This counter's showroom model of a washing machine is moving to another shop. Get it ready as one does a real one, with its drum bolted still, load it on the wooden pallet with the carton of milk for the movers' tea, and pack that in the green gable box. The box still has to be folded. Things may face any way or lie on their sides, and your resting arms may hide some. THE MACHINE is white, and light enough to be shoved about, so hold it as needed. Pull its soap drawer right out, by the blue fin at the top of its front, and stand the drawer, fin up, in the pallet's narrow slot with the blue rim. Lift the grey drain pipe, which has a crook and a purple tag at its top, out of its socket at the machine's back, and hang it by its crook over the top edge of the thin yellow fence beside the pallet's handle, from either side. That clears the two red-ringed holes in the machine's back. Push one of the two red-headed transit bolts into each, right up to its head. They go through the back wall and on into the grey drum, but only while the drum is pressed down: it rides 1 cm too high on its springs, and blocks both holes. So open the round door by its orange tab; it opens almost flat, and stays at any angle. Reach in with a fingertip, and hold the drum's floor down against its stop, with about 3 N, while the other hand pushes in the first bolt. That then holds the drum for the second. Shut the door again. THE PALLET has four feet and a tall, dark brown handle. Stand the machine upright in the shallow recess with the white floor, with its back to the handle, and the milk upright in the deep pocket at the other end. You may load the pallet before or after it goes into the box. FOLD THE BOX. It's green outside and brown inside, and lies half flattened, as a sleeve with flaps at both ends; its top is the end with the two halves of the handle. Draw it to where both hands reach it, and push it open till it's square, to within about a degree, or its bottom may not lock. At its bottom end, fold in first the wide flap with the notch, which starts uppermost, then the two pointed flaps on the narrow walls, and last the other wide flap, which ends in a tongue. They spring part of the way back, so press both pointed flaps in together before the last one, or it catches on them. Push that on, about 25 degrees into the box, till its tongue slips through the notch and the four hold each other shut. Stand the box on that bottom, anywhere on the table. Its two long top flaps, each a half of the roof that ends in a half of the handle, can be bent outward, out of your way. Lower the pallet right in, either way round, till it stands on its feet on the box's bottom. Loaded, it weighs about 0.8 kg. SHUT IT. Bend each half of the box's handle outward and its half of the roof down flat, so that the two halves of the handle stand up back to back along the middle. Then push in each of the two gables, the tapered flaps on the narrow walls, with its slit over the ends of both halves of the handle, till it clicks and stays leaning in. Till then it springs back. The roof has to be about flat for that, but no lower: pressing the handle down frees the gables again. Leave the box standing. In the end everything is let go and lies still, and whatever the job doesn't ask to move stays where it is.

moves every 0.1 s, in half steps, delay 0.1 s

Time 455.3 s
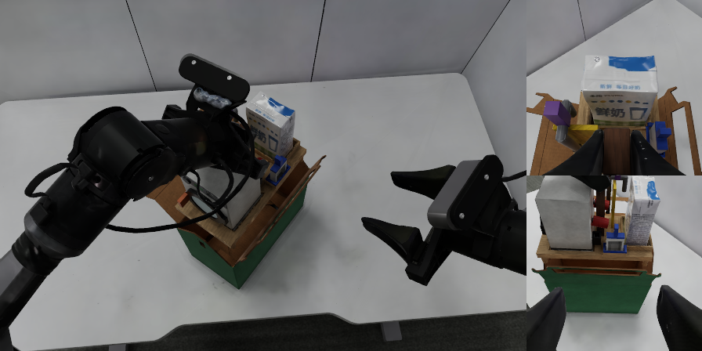C563 R533608299431550553558494581061 L493619329540573556581500442016

L497532521505498506490
L498538519505498504490
L495538516505498504490
L494536514505496502490
L493528513507496501490
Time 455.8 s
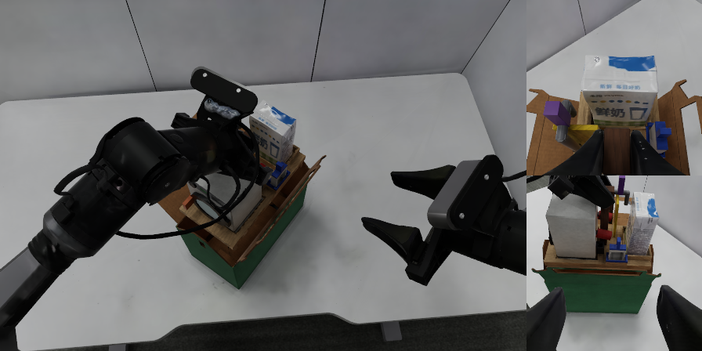C563 R533608299431550553558494581061 L494628330538575555581502441016

L492522511509498500490
L492512511509498500490
L491506509506498499490
L491498509506498499490
L491492509507498501490
